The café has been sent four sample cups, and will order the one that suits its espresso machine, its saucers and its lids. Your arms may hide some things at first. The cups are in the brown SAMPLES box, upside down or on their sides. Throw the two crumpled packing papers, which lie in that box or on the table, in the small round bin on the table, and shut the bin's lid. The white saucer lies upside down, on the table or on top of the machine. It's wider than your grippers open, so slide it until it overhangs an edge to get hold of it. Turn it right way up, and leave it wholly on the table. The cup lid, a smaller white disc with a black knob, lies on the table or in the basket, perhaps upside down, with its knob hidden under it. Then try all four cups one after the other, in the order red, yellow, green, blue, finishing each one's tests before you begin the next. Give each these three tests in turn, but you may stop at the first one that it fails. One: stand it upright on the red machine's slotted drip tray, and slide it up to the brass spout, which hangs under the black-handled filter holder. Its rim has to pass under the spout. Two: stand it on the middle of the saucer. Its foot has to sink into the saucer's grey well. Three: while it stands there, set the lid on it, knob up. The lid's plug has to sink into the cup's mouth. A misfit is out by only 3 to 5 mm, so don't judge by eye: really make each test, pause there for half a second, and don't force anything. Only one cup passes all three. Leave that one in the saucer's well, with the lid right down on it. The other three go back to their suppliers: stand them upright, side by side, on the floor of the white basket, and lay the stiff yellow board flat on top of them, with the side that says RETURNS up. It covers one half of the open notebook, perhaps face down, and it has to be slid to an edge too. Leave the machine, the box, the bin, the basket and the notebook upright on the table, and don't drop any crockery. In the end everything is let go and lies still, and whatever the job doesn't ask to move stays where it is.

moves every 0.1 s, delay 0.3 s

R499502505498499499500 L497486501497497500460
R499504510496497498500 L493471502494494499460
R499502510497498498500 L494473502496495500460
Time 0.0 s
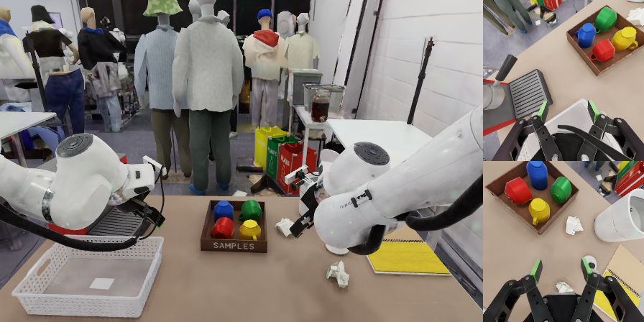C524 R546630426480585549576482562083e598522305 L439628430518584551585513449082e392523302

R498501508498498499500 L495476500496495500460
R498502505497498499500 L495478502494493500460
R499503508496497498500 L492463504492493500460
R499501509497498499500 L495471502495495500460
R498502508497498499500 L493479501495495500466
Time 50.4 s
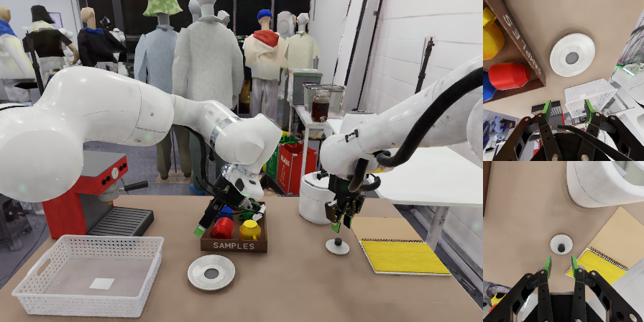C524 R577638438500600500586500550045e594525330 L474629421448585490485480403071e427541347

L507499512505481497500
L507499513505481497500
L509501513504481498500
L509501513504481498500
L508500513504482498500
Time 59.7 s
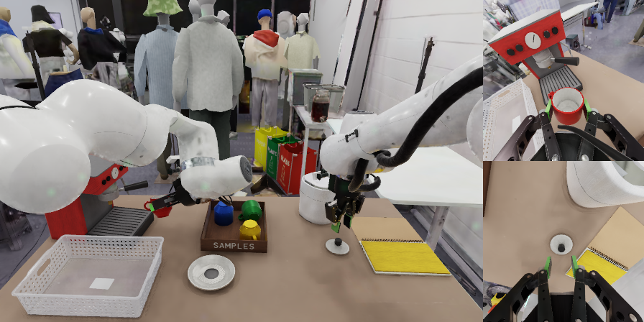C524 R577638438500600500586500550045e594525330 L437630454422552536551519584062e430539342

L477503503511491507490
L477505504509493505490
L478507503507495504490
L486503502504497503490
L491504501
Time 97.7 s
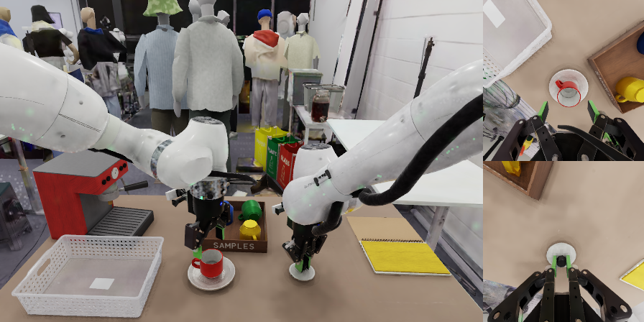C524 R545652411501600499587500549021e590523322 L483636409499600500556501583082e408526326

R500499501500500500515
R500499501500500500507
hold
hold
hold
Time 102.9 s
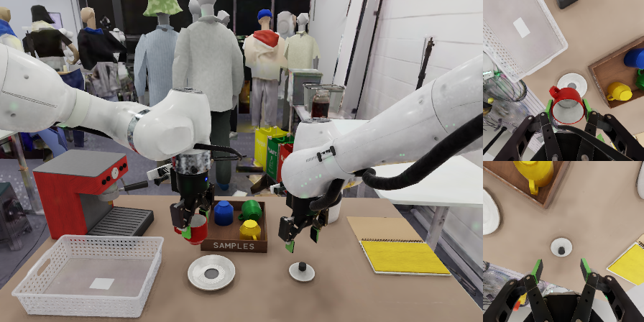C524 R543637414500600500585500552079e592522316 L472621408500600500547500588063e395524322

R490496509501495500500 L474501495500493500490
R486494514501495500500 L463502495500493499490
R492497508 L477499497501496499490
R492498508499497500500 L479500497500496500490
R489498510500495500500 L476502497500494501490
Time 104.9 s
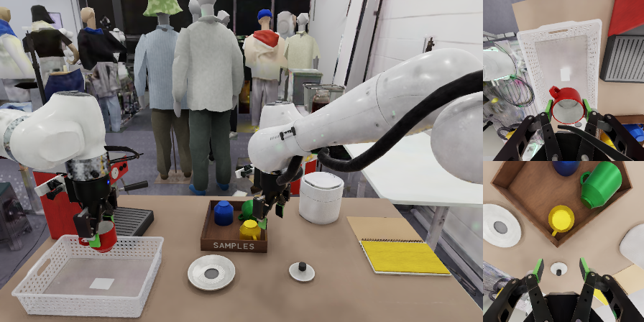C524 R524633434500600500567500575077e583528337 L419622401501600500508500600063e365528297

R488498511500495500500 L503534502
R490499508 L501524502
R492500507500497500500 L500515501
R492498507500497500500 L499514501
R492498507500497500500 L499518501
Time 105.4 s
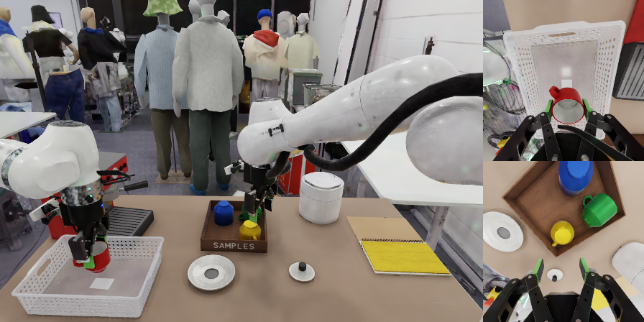C524 R517632442500600500558500582077e579533344 L413638401500600499503501600063e368527299

R493499506 L500515502
R495500503500498500500 L501509501
R495499503 L500506501
R495499504500498500500 L500506501
R494499505500497500500 L500507501
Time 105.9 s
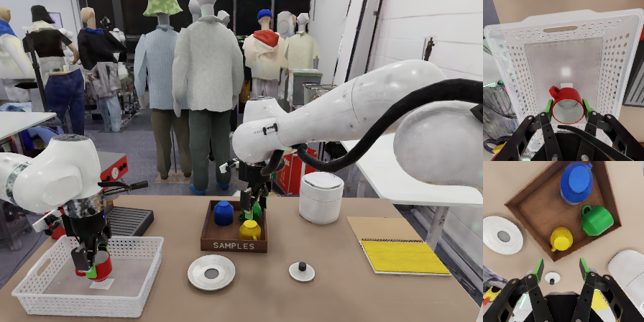C524 R514632445500600500554500584077e578535348 L413644401500600499503501600063e371526302

R493499505 L501507501
R494499504500498500500 L501507500
R496499503 L501504501501500499520
L501502501501500499520
L500500500500500500520
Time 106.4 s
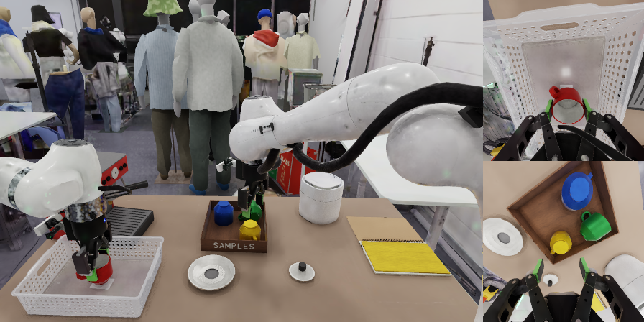C524 R511632447500600500551500586077e576537350 L412647401500600499503501600063e372525304

L500500499500500500513
hold
hold
hold
hold
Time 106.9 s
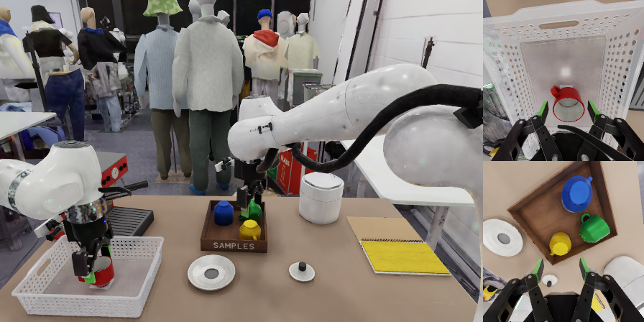C524 R511632448500600500550500586077e576537351 L413648401501600500503500600082e372525304

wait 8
R500511499
R499521499
R498530501
R497529502
R498517501
R499513501
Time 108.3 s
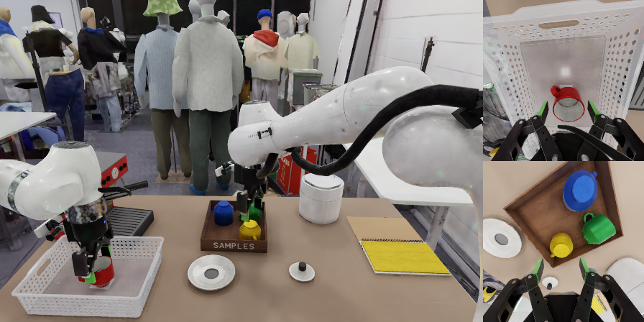C524 R511635447500600500550500587077e576538351 L413648401501600500503500600082e372525304

R499512501
R499516501
R499512502
R500508502
R500506501
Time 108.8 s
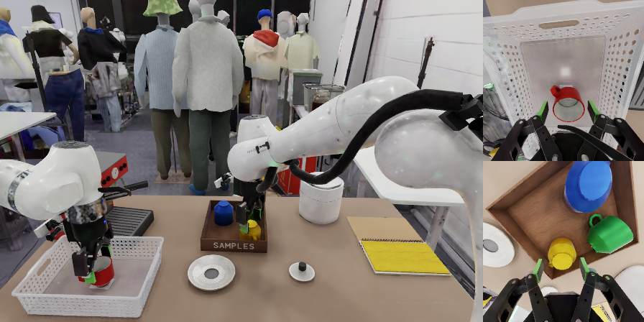C524 R510645447500600500550500587077e575540354 L413648401501600500503500600082e372525304

R500509501
R499509502
R499508502
R499508501
R500505501
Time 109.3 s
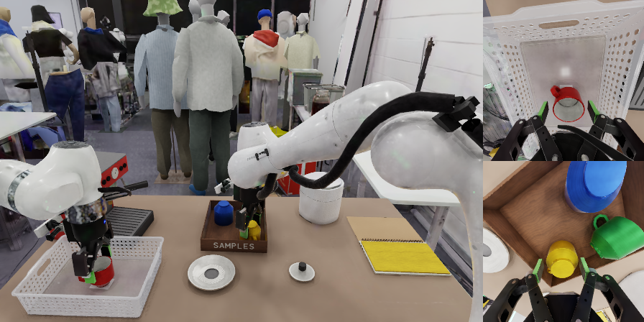C524 R510650447500600500550500587077e574541355 L413648401501600500503500600082e372525304

R500502502500500500460
R500500502500500500460
R499500501500500500460
R499501501500500500460
R499501501500500500460
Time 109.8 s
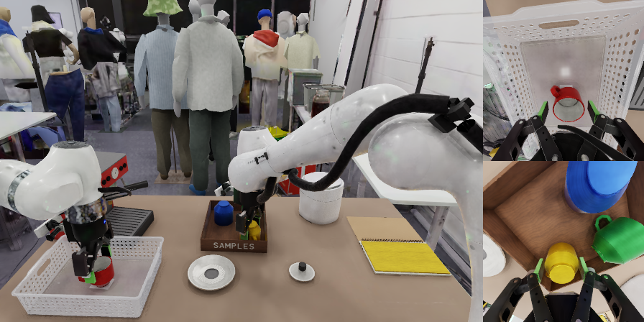C524 R510653447500600500550500586070e574542356 L413648401501600500503500600082e372525304

R499501501500500500460
hold
hold
hold
hold
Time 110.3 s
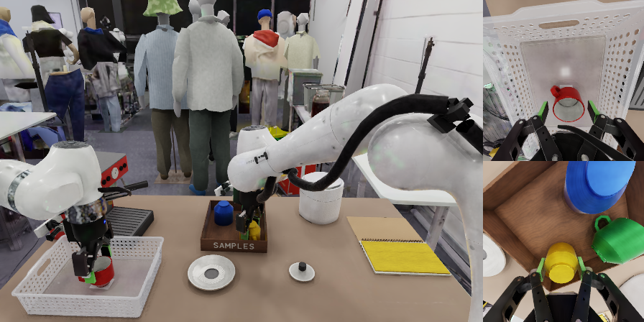C524 R510652448500600500550500586067e573542356 L413648401501600500503500600082e372525304

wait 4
R500486500 L500493500
R500471500 L500485500
R501458499 L499481500
R502456497 L499484500
R501462498 L500488500
R500476499 L501492500
R500466497497502502490 L502483501
R499455495495504503490 L504476501
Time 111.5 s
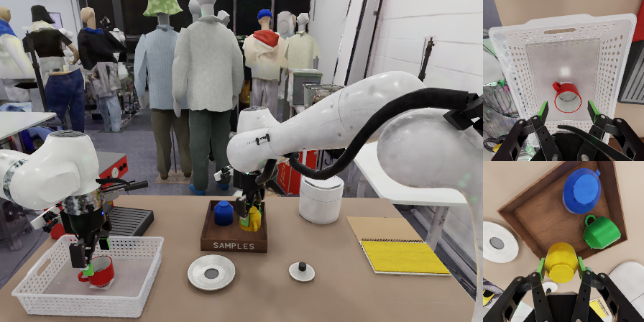C524 R510638448500600500550500586067e575539353 L413642401501600501503499600082e370526300

R498459494492508507490 L508470503499500499500
R496479492489511509490 L510473504
R495500493488512511490 L517479506499500498500
R495498494488511510490 L522482508500499498500
R494489491488511511490 L524485510499499497500
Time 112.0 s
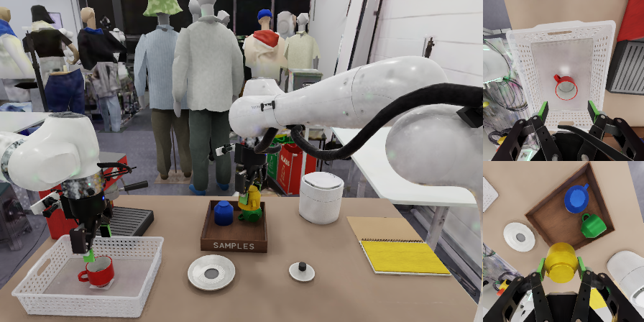C524 R508621446492599492557511581067e577537351 L415631402502600500503500600082e369527297

R495490490488511510490 L524487510499500497500
R495494493488512511490 L526487511499500497500
R495494492488512510490 L527488510500499497500
R494492492488511511490 L527489511499499497500
R495491491489511510490 L527489511499500497500
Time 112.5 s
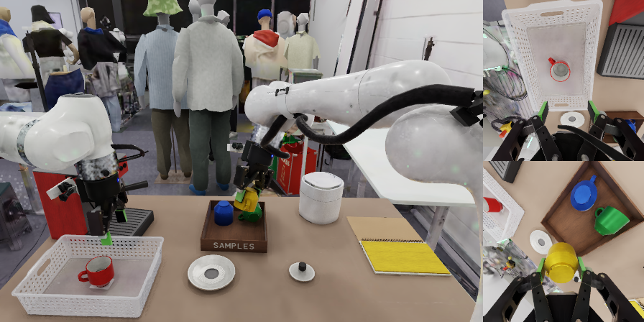C524 R506620444472593476567536564067e580539354 L425623406507600500503500600082e371526301

R494492492489512510490 L527489512499500497500
R495493491489512510490 L526489511500500497500
R494492491488511511490 L526488510500499497500
R495493491488511511490 L526488511500499497500
R495492492488512511490 L528489511499500498500
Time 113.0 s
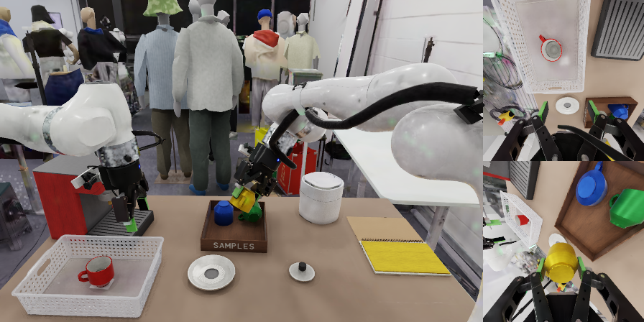C524 R502618440447578466569563536067e584539356 L440617411514599500502500600082e377524308

R495492491489512510490 L527490511499500498500
R495491491489512510490 L527489511499500497500
R494492491489512511490 L526488511500499496500
R494493492489512511490 L526488511500500497500
R495493492489511511490 L528489511500500497500
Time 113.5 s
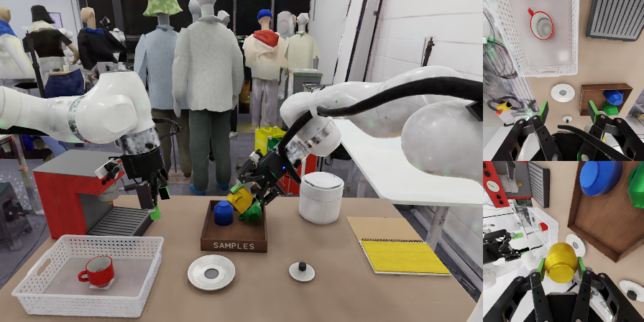C524 R500616437427558465560580506067e587537355 L454611416519598500502500600082e383523313

R494491492489511510490 L528489511499500497500
R494491492489512510490 L527489511499499497500
R495492491489512510490 L526489511499500497500
R495492491489512511490 L527489511499500497500
R495492492489511511490 L526490510499500498500
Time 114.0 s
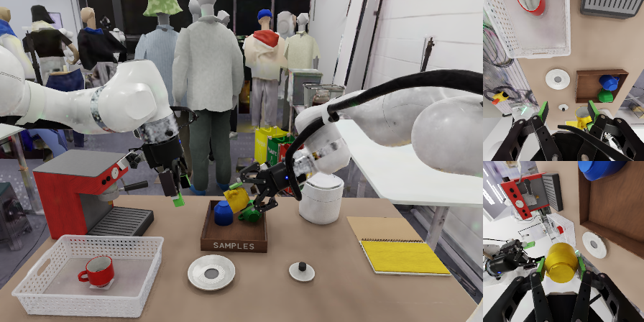C524 R496614435411536472542588477067e590535352 L468605421526597500501499600082e390523319

R496493493490510509490 L523490509500500498500
R497494494494507506490 L517493506
R497493494494507506490 L512495506500499499500
R497493495493507507490 L511496505499499499500
R497495493493507507490 L512495505
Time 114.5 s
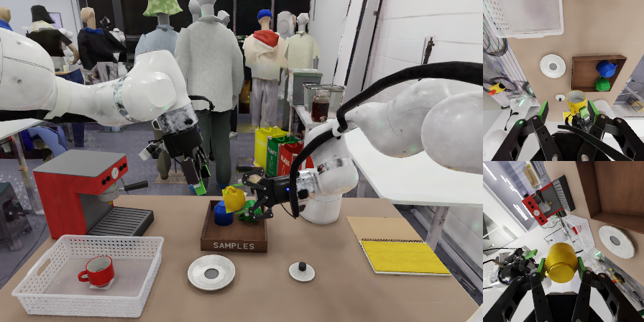C524 R494612432402515486520586453067e591533349 L480599426531595500501500600082e398524324

R499495495497504504490 L508497503
R499494496498502503490 L507498503500500499500
R499494497498502503490 L506498502
R499495496497503503490 L507498503
R499496496497503503490 L507498503
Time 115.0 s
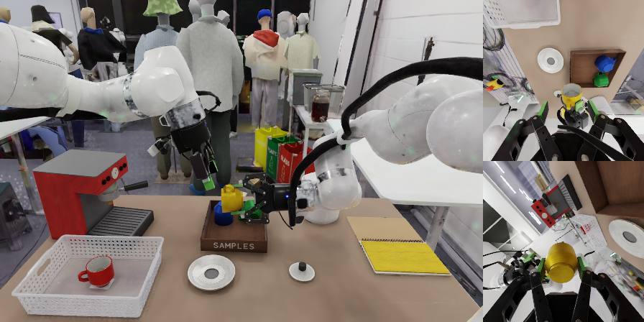C524 R493611431400505496507582444067e591531346 L485597428533595500500500600082e401525326

R498494496498502503490 L508498503
R499495497 L505499502
R500497497 L503499501
R501497498
R500497497
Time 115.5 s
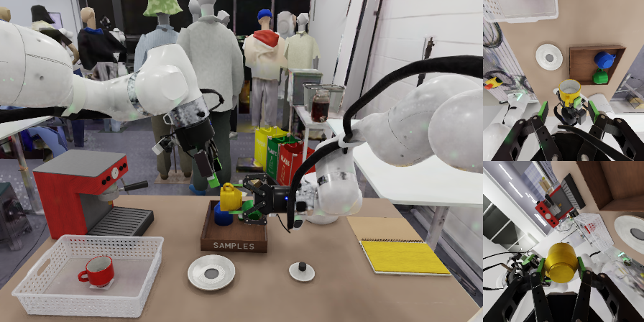C524 R492610430400501500500580440067e591531345 L488596429534594500500500600082e403525327

R500497498
R500498498
hold
hold
hold
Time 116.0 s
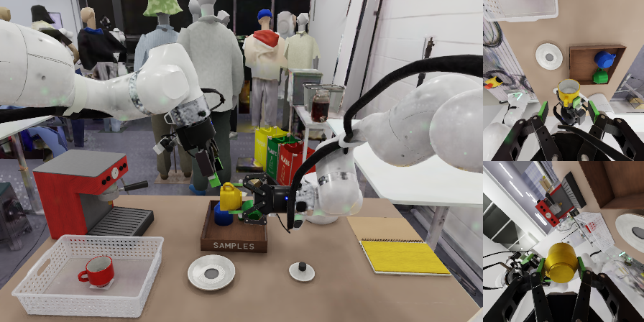C524 R492609430400500500500580440067e591531345 L488595429534594500500500600082e403525327

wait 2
L505512502500500498500
L510523503501501497500
L509521503
L508516501
L506511500
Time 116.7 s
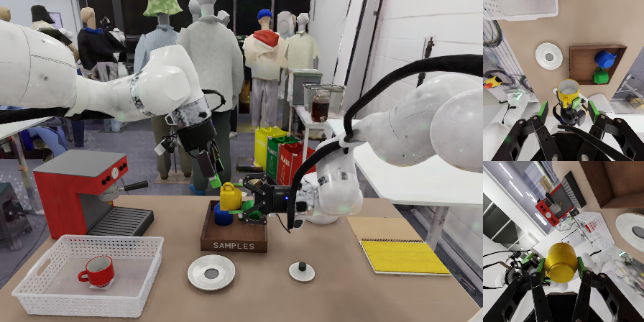C524 R492609429400500500500580440067e591531345 L489598430534594500501500600082e404525328

L507516500
L506514501
L505508500
L503506499
L503508500
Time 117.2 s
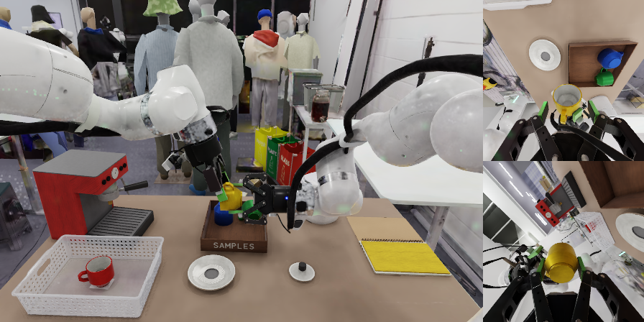C524 R492609429400500500500580440067e591531345 L493607430535594500501500600082e407526330

L504509500
L503507500
L503507500
L503507500
L502504500500500499460
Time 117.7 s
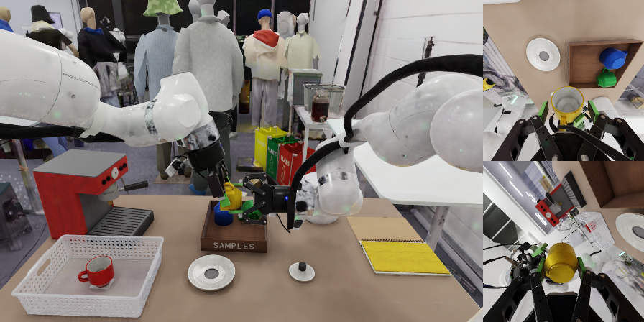C524 R492609429400500500500580440067e591531345 L494610430535594500501500600082e408527330

L502501500500500499460
L500500500500500500460
L500500500500500500460
L500500500500500500460
L500500500500500500460
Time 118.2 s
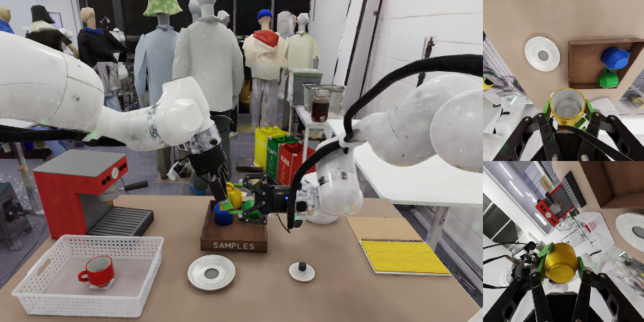C524 R492609429400500500500580440067e591531345 L496613430536593500501500600068e409527331

L500500500500500500460
hold
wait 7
R500500500499501500516
R500500500499501500516
R500500500499501500516
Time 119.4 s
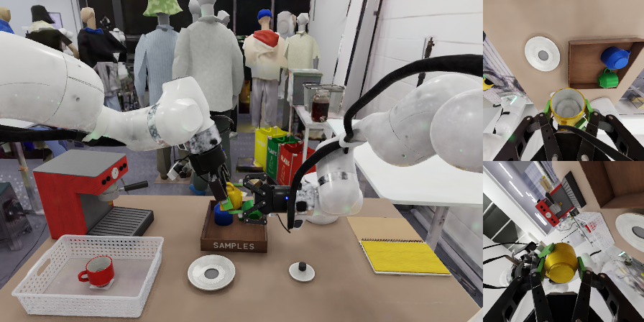C524 R492609429400500500500580440067e591531345 L496613430536593500501500600067e409527331

R500501500500500499509
R500502500
hold
hold
hold
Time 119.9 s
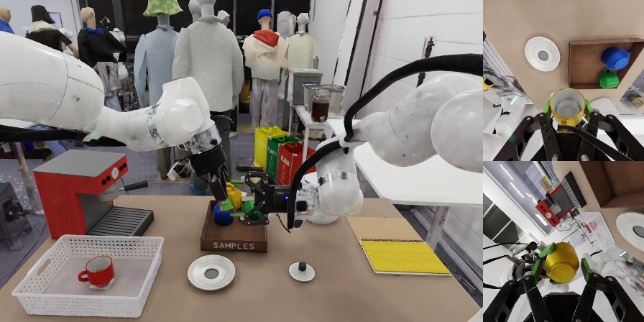C524 R492609429400500500500579439083e591530344 L496613430536593500501500600067e409527331

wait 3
R515500501 L486500500
R530500500 L472500500500500501490
R541500503499501498489 L465503503501501507490
R539501504498502495489 L471506505502502513490
R525501503498502495492 L485506506502502512490
R511503508496504491500 L484507508502502513490
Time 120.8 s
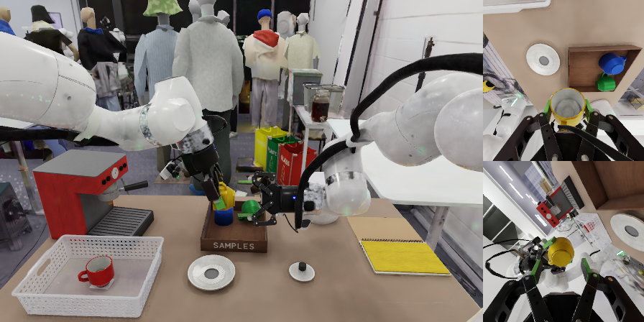C524 R500609430400501501500579439081e592530343 L488613431534594500501499600067e407527330

R502507513494506486500 L476507509502502516490
R498506518494506482500 L473508511502502519490
R498503517493506483500 L475508511502502519490
R502508517493507483500 L475509510503502519490
R502509517493507483500 L475507510503502519490
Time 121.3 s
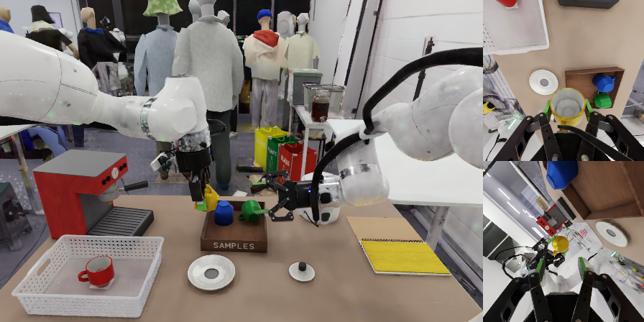C524 R509611435402519508509574433071e593527337 L476616435509600504506496600067e409527332

R500506517493506483500 L475507510503502518490
R500505517493506483500 L474507511503502518490
R502508518493507483500 L474508511503503519490
R501509518493507483500 L474507511502503519490
R500508518493506483500 L475507511502502519490
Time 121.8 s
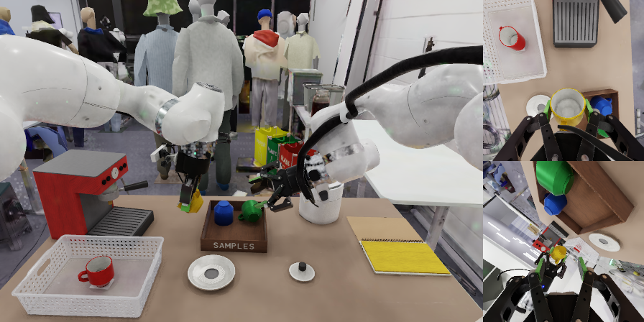C524 R509614443412546514520561424071e591526333 L464620439479598508511494599067e414530335

R501508518492506483500 L475507511503502518490
R502508518492507483500 L475506510503502518490
R503508518493507483500 L475506510503503518490
R502507518493507482500 L474506511503502519490
R502508518493507482500 L475507511503502519490
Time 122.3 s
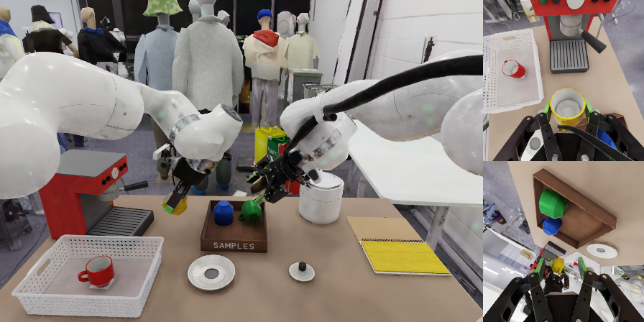C524 R510618453435574516526542413071e588528339 L450625445447583515519494598067e422534339

R503507518492507482500 L475507510503502519490
R503507518492507483500 L475506511503503519490
R504507519492507483500 L474506510503503519490
R503506519493506483500 L474506510503503518490
R502506516494506484500 L474509509502502515490
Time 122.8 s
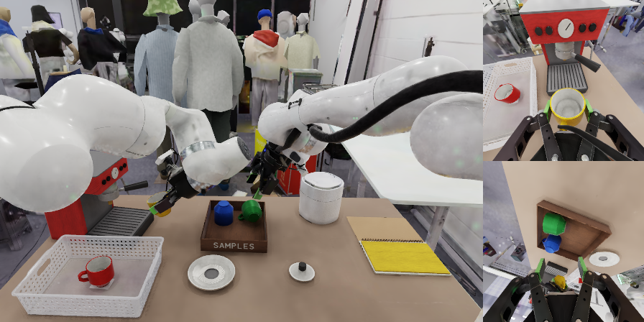C524 R511621462462592513524523406071e583534348 L436628451423560522525496597067e430540343

R501504513495505487500 L475509507502501511490
R502503510496504491500 L478508506501501507490
R503502508496503493500 L484506505501501505490
R503502506497502494500 L487505503
R501501504498501495500 L490506502
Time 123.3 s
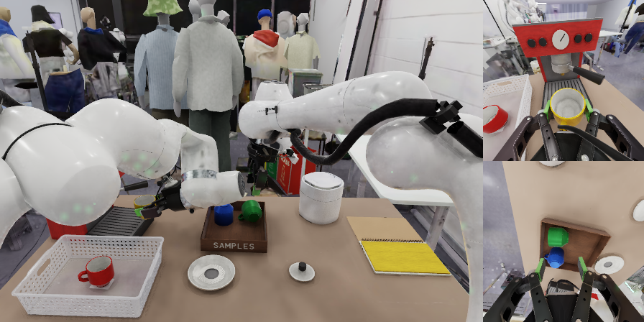C524 R511624469488599505518507402071e575544360 L424633455411538527529500596067e436545346

R501502503498501497500 L491506502
R502501502498501497500 L492504502
R502502502499501497500 L493503501
R501501502499501497500 L494503501
R501502502499501497500 L493504501
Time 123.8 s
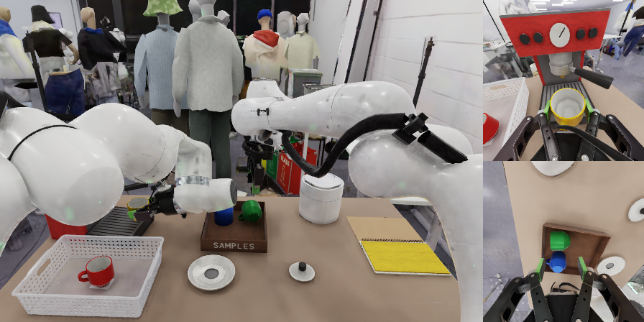C524 R512625472495600502515503401071e571551365 L418635456410535527529500596067e436546347

R502501503498501497500 L493504502
R501502501 L496502501
hold
R502500499
R502500499
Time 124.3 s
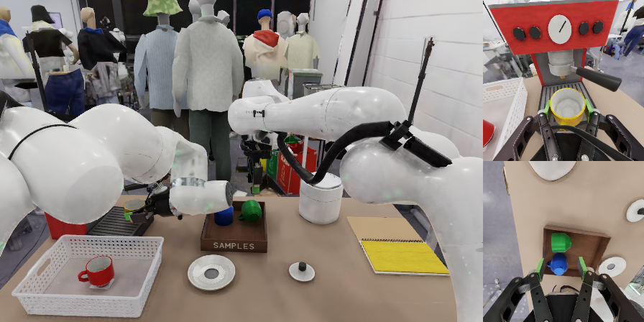C524 R512625473500600500514500401071e569555367 L415637457410535527529500596067e435546348

R502501499
hold
hold
hold
hold
hold
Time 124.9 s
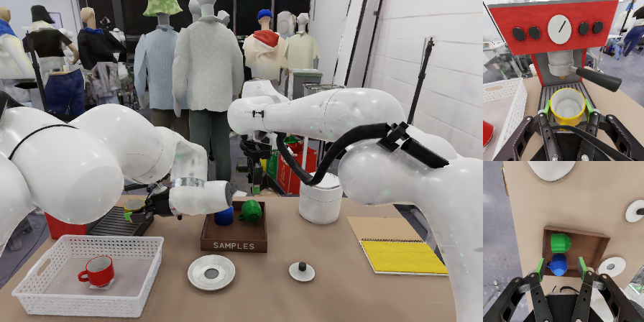C524 R512625473501600500513499401071e569556368 L415637457410535527529500596067e435546348

hold
L496506500499500500490
L493512501
L486512503
L482507504
L482501503
L484501502
L488500502
L490501502
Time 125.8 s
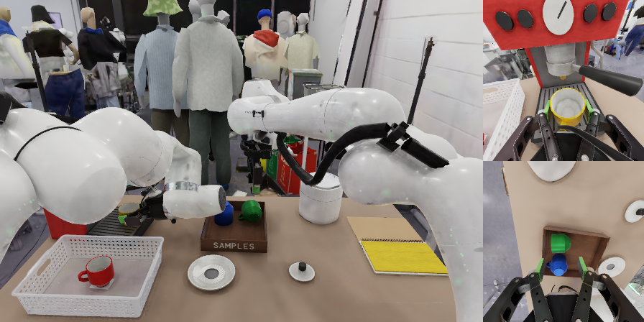C524 R512625473501600500513499401071e569556368 L409641458410534527529501596067e435547350

L489500502
L487500502
L487501502
L493501501
L496500500
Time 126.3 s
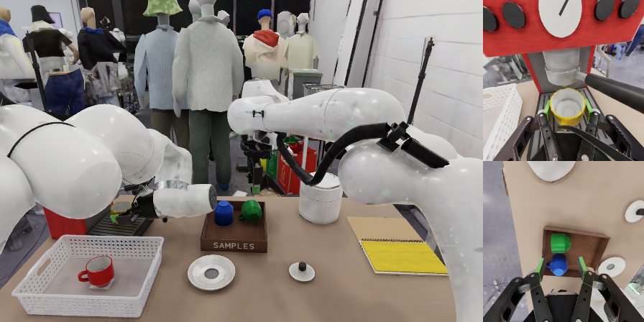C524 R512625473501600500513499401071e569556368 L403641459410534527529501596067e433546350

L495500500
L492500501
L492501502
L493501501
L496500500
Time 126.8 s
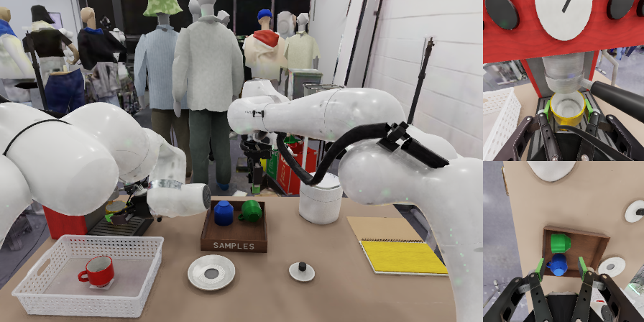C524 R512625473501600500513499401071e569556368 L399641459410534527529501596067e431545350

L498500500499500500514
L500500500499500500508
L500500500500500500508
hold
hold
